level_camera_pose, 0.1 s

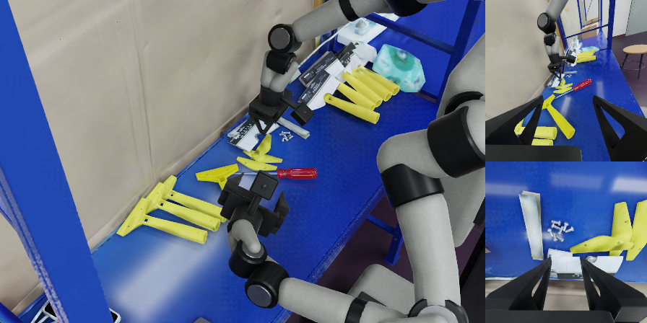R 66 1055 1088, -4 100 3, -56 0 -83, 49. L 38 932 781, 29 18 94, 90 28 -33, 84. Camera 1081, 0 74 67, 100 0 0
R516764522496600503444500417049 L509733445529518594590528467084

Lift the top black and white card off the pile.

R517764522496600503445500417050 L510733445529519594590528467084
